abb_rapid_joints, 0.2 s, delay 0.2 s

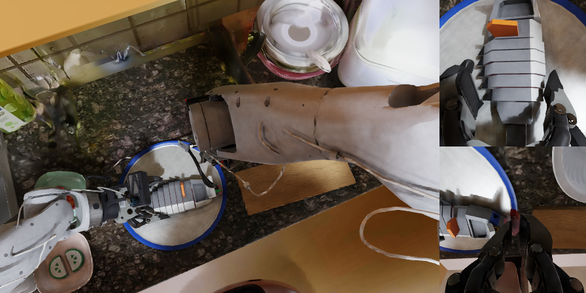R joints 42 -90 -62 -86 94 32 30, 444 -86 86, 6 0 -100, -9 -100 0, 8. L joints 1 -54 34 -73 50 -36 33, 417 73 30, -7 -85 -53, -99 14 -10, 74. Camera 238 -5 812, 31 -12 -94, -35 -94 0
T_ROB_R: MoveAbsJ [41.7,-90.4,-62.5,-86.3,93.6,32.1,30.3], vmax, fine, tool0;
T_ROB_R: g_MoveTo 7.8;
T_ROB_L: MoveAbsJ [0.7,-53.6,34.3,-72.6,49.8,-35.5,33.0], vmax, fine, tool0;
T_ROB_L: g_MoveTo 74.2;

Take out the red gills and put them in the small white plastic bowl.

T_ROB_R: MoveAbsJ [41.0,-85.4,-66.3,-83.7,85.3,27.2,33.0], vmax, fine, tool0;
T_ROB_R: g_MoveTo 0.0;
T_ROB_L: g_MoveTo 33.1;
